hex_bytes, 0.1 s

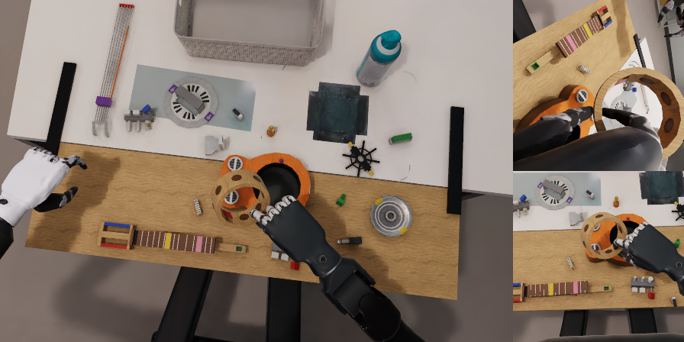R -2 850 87, -67 67 32, -49 -72 49, 9, tips -16 99 166, -15 135 175, -33 104 137, -39 104 115, -53 104 115. L -347 863 160, 52 85 -2, 46 -25 85, 41, tips 42 103 149, 42 168 146, 50 116 106, 63 116 91, 86 113 82. Camera 1038, 0 98 20, 100 0 0

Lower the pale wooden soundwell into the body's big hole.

8558177F87DB8077B9FFF800800800800800800800800800800800800800800800800800800800800800409800800800800800800800800800800800800800800800
